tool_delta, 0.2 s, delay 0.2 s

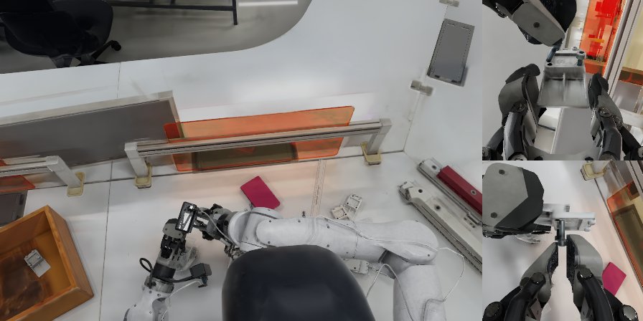R -133 958 369, -68 63 39, 29 -25 92, 8. L -180 978 361, 34 -27 90, 17 96 22, 48. Camera 1257, -2 87 50, 100 2 0

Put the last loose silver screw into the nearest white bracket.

R500496503500500499492 L501500500500500500456
